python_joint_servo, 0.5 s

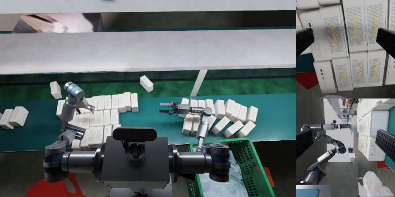R joints 121 -80 -73 -59 89 106 1, 447 -129 240, 7 100 -2, 0 -2 -100, 92. L joints -124 -79 109 -117 -31 141 -36, 420 408 184, 4 1 -100, 0 -100 -1, 92. Camera -185 -38 1352, 54 -1 -84, 1 -100 2
right.servo_j([2.108, -1.401, -1.270, -1.027, 1.545, 1.852, 0.012])
right.gripper.move(0.092)
left.servo_j([-2.166, -1.379, 1.907, -2.049, -0.538, 2.470, -0.632])
left.gripper.move(0.092)

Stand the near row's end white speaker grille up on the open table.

right.servo_j([2.108, -1.402, -1.270, -1.027, 1.545, 1.851, 0.012])
left.servo_j([-2.166, -1.465, 2.103, -2.026, -0.629, 2.436, -0.899])
